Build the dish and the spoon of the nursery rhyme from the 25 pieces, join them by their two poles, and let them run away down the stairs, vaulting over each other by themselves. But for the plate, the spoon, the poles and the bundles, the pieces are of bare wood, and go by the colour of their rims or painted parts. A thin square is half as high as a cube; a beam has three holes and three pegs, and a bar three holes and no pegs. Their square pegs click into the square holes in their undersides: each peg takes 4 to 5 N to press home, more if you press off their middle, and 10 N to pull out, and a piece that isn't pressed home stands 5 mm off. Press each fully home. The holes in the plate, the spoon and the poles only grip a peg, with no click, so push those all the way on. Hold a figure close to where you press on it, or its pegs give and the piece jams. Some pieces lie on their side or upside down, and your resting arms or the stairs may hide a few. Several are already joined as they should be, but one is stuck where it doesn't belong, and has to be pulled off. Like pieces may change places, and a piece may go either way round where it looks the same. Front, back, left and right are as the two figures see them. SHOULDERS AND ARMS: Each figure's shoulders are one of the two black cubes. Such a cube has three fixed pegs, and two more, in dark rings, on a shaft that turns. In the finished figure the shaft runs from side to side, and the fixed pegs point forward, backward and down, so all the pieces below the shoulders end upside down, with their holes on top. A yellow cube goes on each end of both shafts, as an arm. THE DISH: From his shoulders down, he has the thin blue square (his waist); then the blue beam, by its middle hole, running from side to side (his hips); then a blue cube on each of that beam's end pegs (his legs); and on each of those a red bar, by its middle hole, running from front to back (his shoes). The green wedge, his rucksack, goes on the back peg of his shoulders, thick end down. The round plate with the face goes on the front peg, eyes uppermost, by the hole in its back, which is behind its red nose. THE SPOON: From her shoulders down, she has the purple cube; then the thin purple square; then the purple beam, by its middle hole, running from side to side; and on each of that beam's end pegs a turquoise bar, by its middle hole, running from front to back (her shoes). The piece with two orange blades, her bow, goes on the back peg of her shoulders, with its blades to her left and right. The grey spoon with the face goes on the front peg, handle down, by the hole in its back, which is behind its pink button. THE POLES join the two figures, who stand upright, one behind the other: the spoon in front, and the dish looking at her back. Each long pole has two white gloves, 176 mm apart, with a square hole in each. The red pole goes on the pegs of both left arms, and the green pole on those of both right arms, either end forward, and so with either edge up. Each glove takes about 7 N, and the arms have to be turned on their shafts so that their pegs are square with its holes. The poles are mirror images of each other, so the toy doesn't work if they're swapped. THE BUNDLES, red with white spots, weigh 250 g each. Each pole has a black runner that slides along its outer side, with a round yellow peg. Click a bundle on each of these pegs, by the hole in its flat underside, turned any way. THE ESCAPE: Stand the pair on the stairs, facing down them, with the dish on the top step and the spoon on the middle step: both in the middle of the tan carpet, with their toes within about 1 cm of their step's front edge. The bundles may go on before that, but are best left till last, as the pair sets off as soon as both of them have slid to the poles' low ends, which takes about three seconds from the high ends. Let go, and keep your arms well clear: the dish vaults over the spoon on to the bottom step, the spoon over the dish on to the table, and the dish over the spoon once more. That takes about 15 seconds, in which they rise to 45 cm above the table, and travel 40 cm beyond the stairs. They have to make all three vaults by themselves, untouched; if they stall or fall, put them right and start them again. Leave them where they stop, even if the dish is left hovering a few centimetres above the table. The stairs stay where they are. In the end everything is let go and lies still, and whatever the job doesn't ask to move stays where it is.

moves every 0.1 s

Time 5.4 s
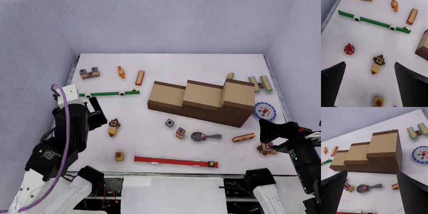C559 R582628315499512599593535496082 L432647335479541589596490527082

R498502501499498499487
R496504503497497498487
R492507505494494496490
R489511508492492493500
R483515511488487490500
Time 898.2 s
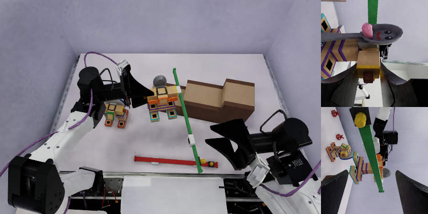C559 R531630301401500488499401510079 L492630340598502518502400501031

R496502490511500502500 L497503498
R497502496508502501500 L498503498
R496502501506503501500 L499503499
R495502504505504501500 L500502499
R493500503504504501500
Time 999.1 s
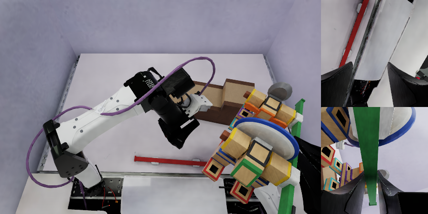C559 R558585282425487564533408520018 L512649308550585483533463413058

L492514496502505507500
L489521494503508510500
L484532493504511514500
L480541493504513518500
L480549497505515520500
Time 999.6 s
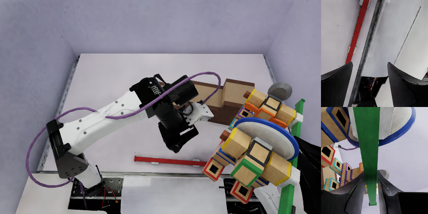C559 R558585282425487564533408520018 L510655306541590483526471408058

L481554501505516520500
L485546503503512516500
L489547506503512515500
L495547508504512512500
L497546507504512511500
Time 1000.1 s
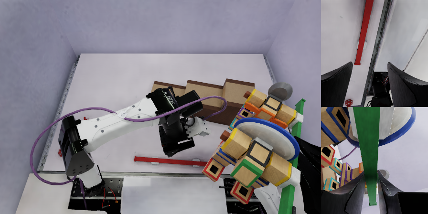C559 R558585282425487564533408520018 L506670307523596484515480403058

L501550504505514513500
L506549502507515514500
L506537501506512511500
L508534498508511511500
L507529497509509511500
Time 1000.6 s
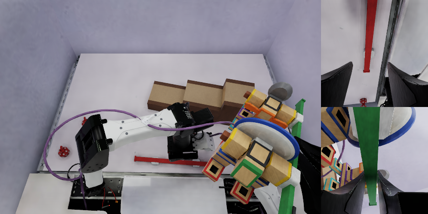C559 R558585282425487564533408520018 L509683306510599489501489401058

L507525497509508511500
L506526496507507510500
L505521500506505507500
L505517502505503505500
L503514502504502504500
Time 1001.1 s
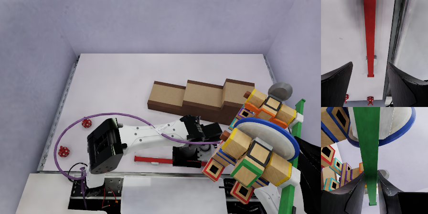C559 R558585282425487564533408520018 L512691304502600496493496400058

L502514500503502505500
L500515500502501504500
L498515500502500504500
L497516501501500503500
L495516500500500504500
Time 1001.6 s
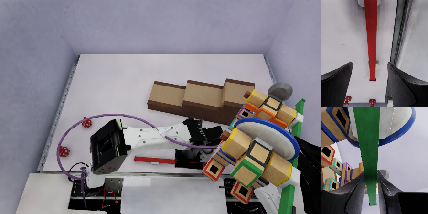C559 R558585282425487564533408520018 L514693305503600499491500400058

L492515499500500505500
L492513498499500506500
L491511498499500506500
L491511498499500506500
L491510498499500506500
L491510498499500506500
L491510498499500506500
L491510498499500506500
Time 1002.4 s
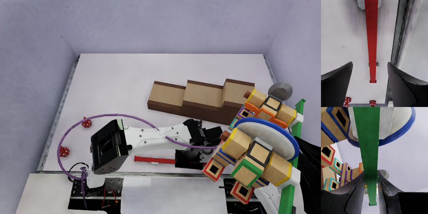C559 R558585282425487564533408520018 L514694305503600499491500400058

L491510498499500506500
L491509498499500505500
L492506498500500504500
L494502498
L496500499
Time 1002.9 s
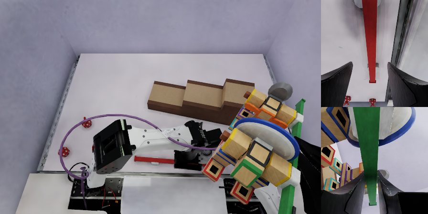C559 R558585282425487564533408520018 L513696304499600499491499400058

L497500499
L497500499
L497500499
L497500499
L497500499
L497500499
L497500499
L497500499
L497500499
L498499500
hold
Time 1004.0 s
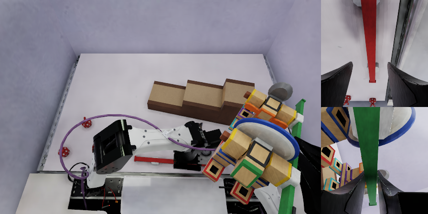C559 R558585282425487564533408520018 L512697304498600499491499400058

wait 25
L502504499500499499500
L503508499
L503514499
L502519499
L501519499
L502520499
L502521499
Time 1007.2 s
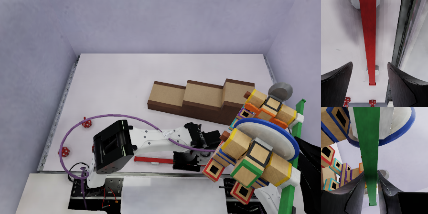C559 R558585282425487564533408520018 L512699304499600500491500400058

L502522499
L501521498
L502521499
L501522499
L500522498
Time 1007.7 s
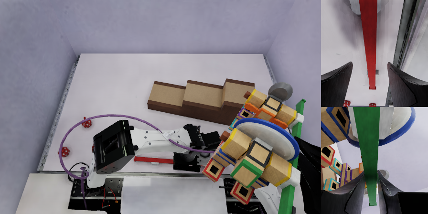C559 R558585282425487564533408520018 L513702304501600500491500400058

L499522498
L500522498499499502500
L500520498499499502500
L499520498499499503500
L498518498499499503500
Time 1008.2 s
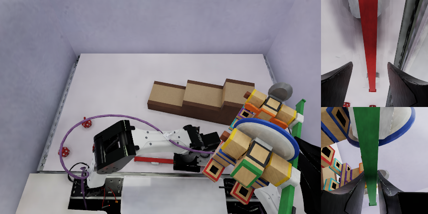C559 R558585282425487564533408520018 L513703304501600500491500400058

L498518498499499503500
L498517498499499503500
L498517498499499503500
L498517498499499503500
L498517498499499503500
L498517498499499503500
L498515498499499503500
L498509498
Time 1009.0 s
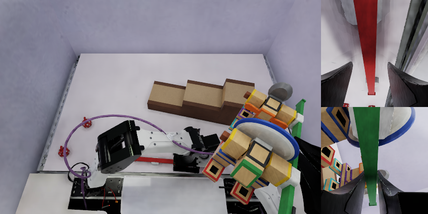C559 R558585282425487564533408520018 L512707304498600499492499400058

L501502499
L501499499
hold
hold
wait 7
L501498500500500499460
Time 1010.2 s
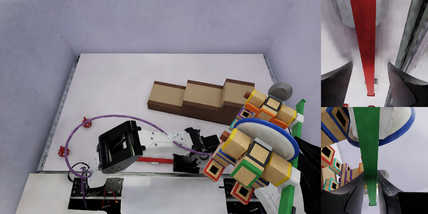C559 R558585282425487564533408520018 L512708304498600499492499400053

L501498500500500499460
L501498500500500499460
L501498500500500499480
L501498500500500499484
L501498500500500499484
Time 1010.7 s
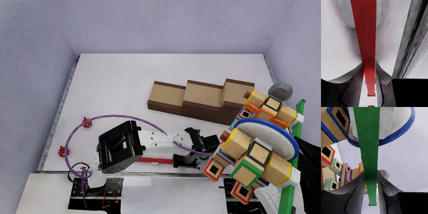C559 R558585282425487564533408520018 L512708304498600499492499400018

L501498500500500499484
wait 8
R501495501502501500490 L501496500
R503489501504502499490 L501492500
R506478503509503499490 L501483502
R509468505513505498490 L501475503500501498490
R513455512517508497490 L503462509502505492490
R517446519519511497490 L505452516504510486490
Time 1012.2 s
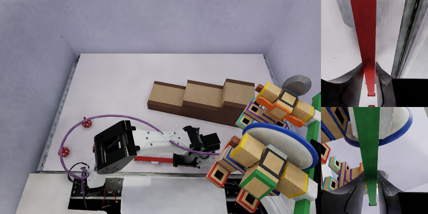C559 R559576278425478563532405505018 L513702304503600501491501400018

R519440523520514497490 L505450520507513482490
R521438524521515498490 L502455524508515481490
R522440521522516498490 L498466523508516483490
R523441518522516499490 L499473523509516484490
R522443513523516499490 L503474524510517483490
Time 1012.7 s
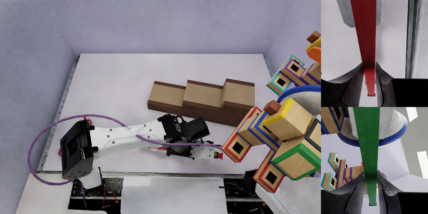C559 R565554280431464563527407476018 L512684312527596508478514403018

R522444510524517499490 L505472524512517481490
R520447506524517499490 L507470525513517480490
R519450503524516499490 L507469525514517480490
R515456498524515498490 L508468525514517480490
R513461494524513496490 L508469525515517480490
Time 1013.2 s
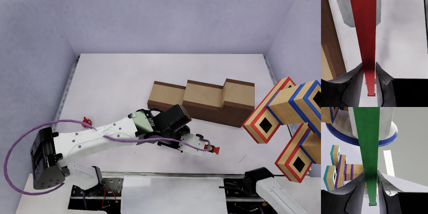C559 R571536275438446557519419445018 L510673319550586514469533411018

R507472488523512494490 L508469524515517480490
R502479484523510492490 L508468524516517480490
R493492483521508489490 L508466523517517480490
R484503481520505486490 L508465523518517480490
R474519486517502483490 L508465522518517480490
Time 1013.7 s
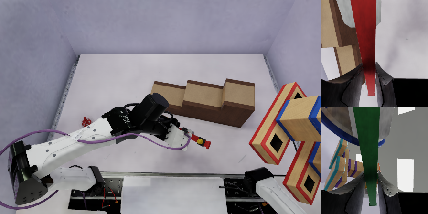C559 R570530266435439544507437423018 L508662327570569518466554423018

R467528491515500480490 L509464521518517480490
R473524499509499484490 L511473516514514485490
R474525513504497486490 L511474513513513486490
R475526525499497487490 L511475512513512487490
R474531535496497488490 L507476513513512487490
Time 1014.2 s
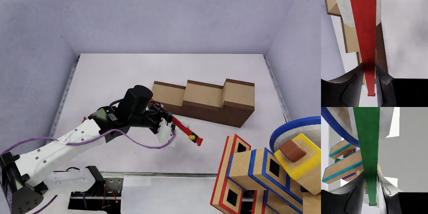C559 R559539263422447533499448415018 L507653332582554518468569435018

R475534543492497489490 L505472514514511486490
R478533548489497491490 L505470514515512485490
R481532548488497492490 L506471513515512485490
R484531548487497493490 L505470512515512485490
R486531548487497495490 L505470511515512486490
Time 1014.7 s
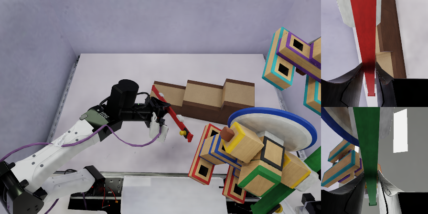C559 R551549276413460530498442418018 L506645337590539517475581447018

R487530549486498496490 L504470510515512487490
R491524543487500497490 L505476508512510489490
R493521538487500498490 L505479506511509491490
R495518534488500499490 L504483505509508492490
R495520538487500499490 L502484506509507493490
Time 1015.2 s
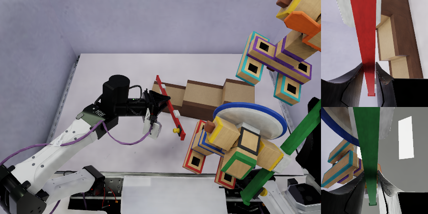C559 R548555283410466529498439421018 L506638339595527514481589458018

R495521540485501499490 L501486506508506493490
R496519539485502500490 L502488505507506494490
R497518538486502500490 L503490505506506495490
R497518537486502500490 L503491505506505496490
R498517536486502501490 L502492506506505496490
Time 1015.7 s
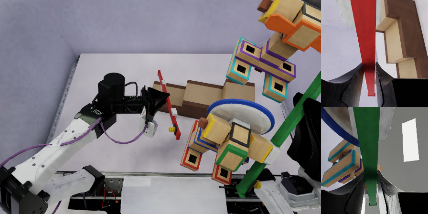C559 R547558287409469528498436423018 L505635340597521511484592464018

R498517535486502501490 L502493506505504496490
R498516535486502501490 L502495506505504497490
R499514533486502501490 L502497506503503498490
R500512531487503501490 L503499505503503498490
R501512530488504501490 L502500506
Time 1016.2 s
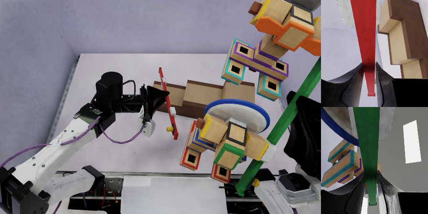C559 R546559289408470527499435424018 L505633340598518509486593467018

R501512530488504501490 L503500506
R501512529488504502490 L502501506
R501512529488504502490 L502502506
R501512530488504502490 L502502506
R501512530487504502490 L502502506
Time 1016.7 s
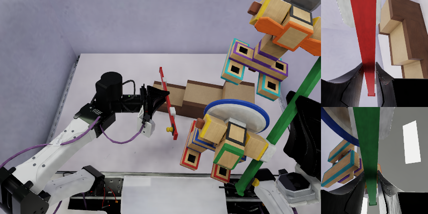C559 R546559289408470526499435424018 L505633340598517509486593467018

R501512529487504502490 L502502506
R502512529487504502490 L502502506
R502512529487504502490 L502502506
R502512529487504502490 L502502506
R502512529488504502490 L502502506
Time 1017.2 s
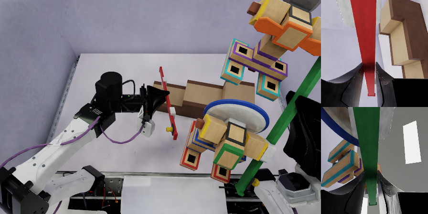C559 R546559289408471526499435424018 L505632340598517509487594468018

R502512529488504502490 L502503506
R502512530488504502490 L503504505
R502512530487504502490 L502503503
R502512529487504502490
R502512529487504502490
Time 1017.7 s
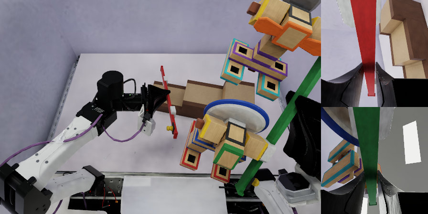C559 R546559289408471526499435424018 L506633341598517508487594469018

R500500500500500500490
hold
hold
R502501507497502501490
R503503511494503502490
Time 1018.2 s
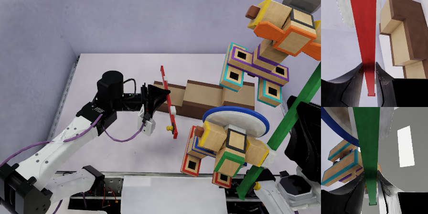C559 R545558286407471522500440420018 L506633341598517508487594469018

R503503513493504502490
R503504515492504502490
R503504516491504503490
R503504516491504503490
R503504517491504503490
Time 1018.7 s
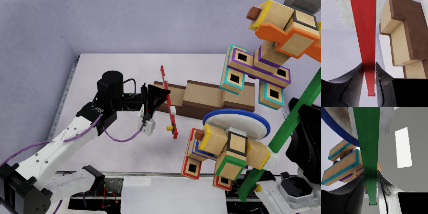C559 R545558284406471520500441419018 L506633341598517508487594469018

R503505517491504503490
R503506518490504503490
R504507520490504503490
R504507521489505503490
R504508521489505503490
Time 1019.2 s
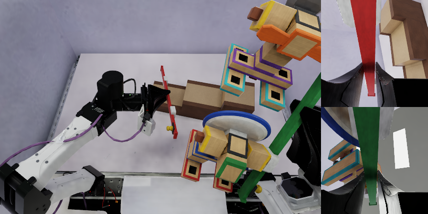C559 R545557284406471519500443418018 L506633341598517508487594469018

R504507523488505503490
R504507522488505503490
R504507522488505504490
R504506522488505504490
R504506522488506504490
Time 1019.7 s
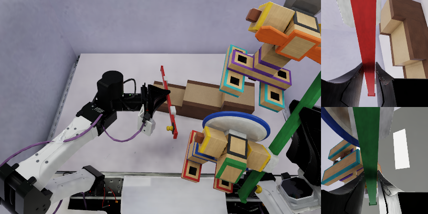C559 R544558283406472519500443418018 L506633341598517508487594469018

R504506521488505504490
R504507522488505504490
R504508522488504504490
R504508522488504503490
R504509523488504503490
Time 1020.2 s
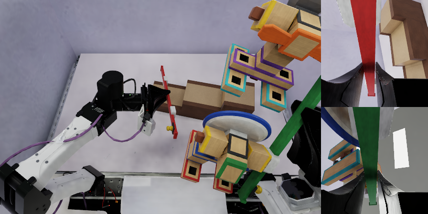C559 R545557283406471520500443418018 L506633341598517508487594469018

R504509524487505503490
R504508524487505504490
R504507525487506504490
R504506524488506504490
R503504529486504503490 L498499501502501499490
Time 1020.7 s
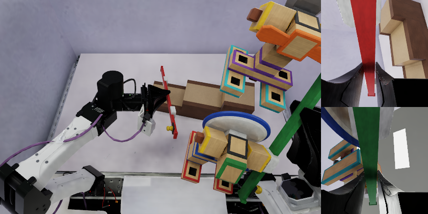C559 R545557283406472520500443418018 L505633341598517508486594468018

R501504534485502503490 L497497502503502498490
R497503547480499502490 L494496503506504496490
R493503561476497501490 L493494503509507495490
R490509572472497501490 L493495501511510494490
R488517578470498501490 L494498499511512493490
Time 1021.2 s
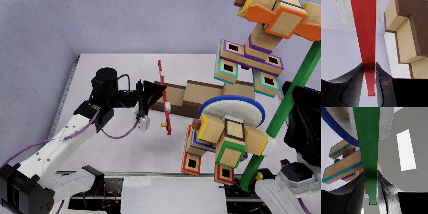C559 R543556293405475516504436423018 L502631345599512507490596474018

R488521573470499501490 L495500496511513493490
R490527566470502501490 L495496494512514493490
R491532563470503501490 L494490494513514493490
R492535561470504501490 L493487493513513493490
R492542561470505500490 L491486493513513494490
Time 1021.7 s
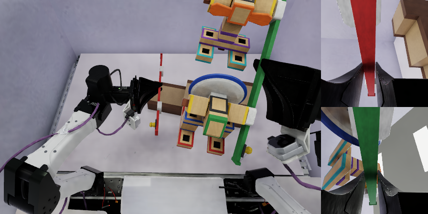C559 R539562309403480515507422438018 L499628346600504496496599486018

R492546561470505500490 L489484493513513495490
R492548558471506500490 L488484494512512496490
R493552553472506500490 L496486493510510498490
R495552547474506500490 L504485491509509498490
R496552542475506500490 L510485491508508499490
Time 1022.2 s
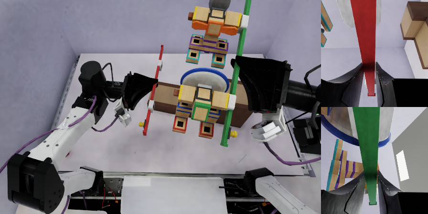C559 R536577324403485519506409459018 L495623345599500487500600498018

R497552535478505499490 L512491493506505499490
R498551531480504499490 L513496495504504500490
R499551526481504498490 L513500495
R500553522482503498490 L510500498
R501554518483503498490 L507501500
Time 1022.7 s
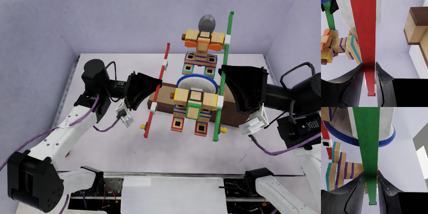C559 R535594332403491522504403477018 L498622343598500481500600503018

R501555515483503498490 L504501502
R501556513483502498490 L503500503
R502551508485502498490 L503500503
R503545504488502498490 L503500503
R503536502490501499490 L503500502
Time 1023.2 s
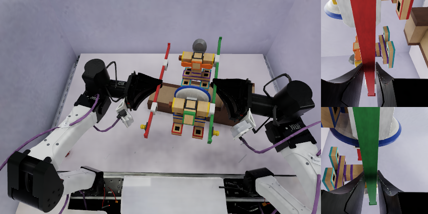C559 R534612336403496523502400493018 L499622343598500481500600503018

R502531501491501499490 L503501502
R501528501492501499490 L503501502
R500526500492500499490 L503500502
R500524499492500499490 L503500502
R500521499493500499490 L503500501
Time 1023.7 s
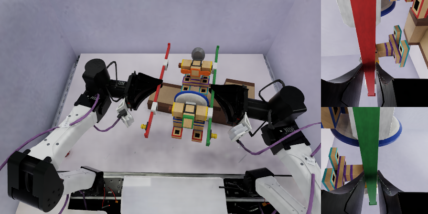C559 R534619337403498524502400497018 L499622343598500482500600503018

R500519499493500499490 L502500501
R498517499494500499490 L502500501
R496517499494500499490 L502500501
R494517500493500499490 L502500501
R495516500493501499490 L502500501
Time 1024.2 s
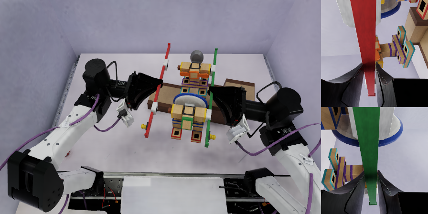C559 R534622336403498523502400498018 L499622343598501482500600503018

R496514501494501499490 L502500501
R499514502494502499490
R500513502494502499490
R500513501494501499490
R499513501494501499490
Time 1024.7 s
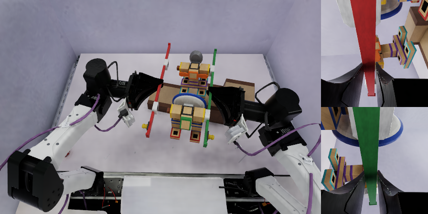C559 R533622337403498524502400498018 L499622344598501482500600503018

R499513500494500499490
R499513500494500498490
R499513500494500498490
R499513500494500498490
R499513500494500499490
R499513500494500499490
R499513500494500498490
R499513500494500498490
R499513500494500498490
R499513500493500498490
R499513500493500498490
R499513500493500498490
R499513500493500498490
R499513500493500498490
R499512500494500499490
R500511500495501499490
R500508500496501499490
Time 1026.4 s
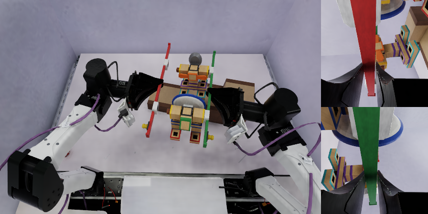C559 R533623337403499524501400501018 L499622344598501482500600503018

R500507500497501499490
R500506500
R500505499
R500504499
R500503499
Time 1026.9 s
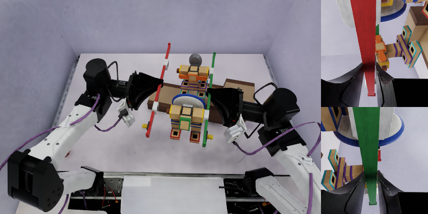C559 R533624337403500525501400503018 L499622344598501482500600503018

R500503499
R500504499
R500503499
R500504499
R500503499
R500503499
R500503499
R500503499
R500503499
R500503499
R500503499
R500502499
R500502499
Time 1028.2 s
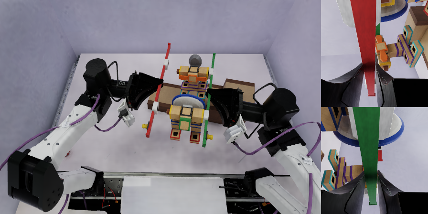C559 R533625337403500525501400504018 L499622344598501482500600503018

hold
hold
hold
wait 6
L501501500499500499490
L501503501
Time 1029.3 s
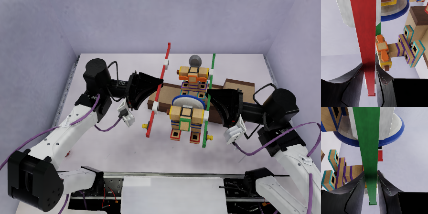C559 R533625337403501525500400504018 L499621344598500482500600503018

L503506501497500497490
L504512502495500497490
L505518503493501496490
L505518504493500495490
L505517504494500494490
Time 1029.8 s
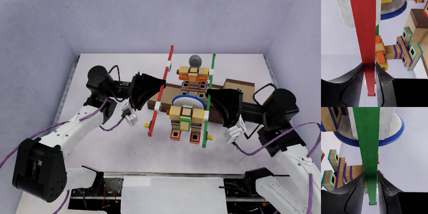C559 R533625337403501525500400504018 L502625345598496481504600498018

L505514502494500493490
L503508500496500494490
L501505499496499495490
L500504498497499495490
L500506499496499496490
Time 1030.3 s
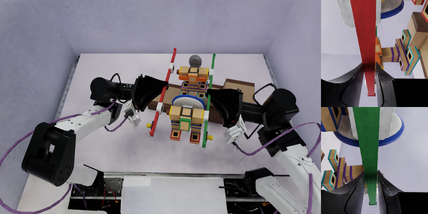C559 R533625337403501525500400504018 L504628345597491479509600496018

L501510501495498496490
L502509501495498497490
L503505499496498498490
L503504500496498499490
L503505501495497499490
